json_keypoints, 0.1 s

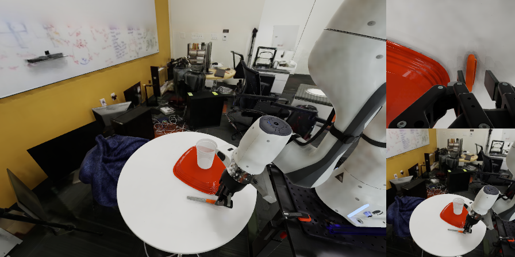R 437 96 37, 24 0 -97, -2 100 0, 31. Camera 489 396 539, 14 -81 -57, -98 -20 3
{"arm": {"points": [408.8, 96.2, 153.3, 437.5, 70.9, 36.8, 436.7, 121.7, 36.6]}}

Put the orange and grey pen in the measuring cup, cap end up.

{"arm": {"points": [410.7, 95.5, 142.8, 440.7, 70.4, 26.5, 439.4, 121.8, 26.5]}}
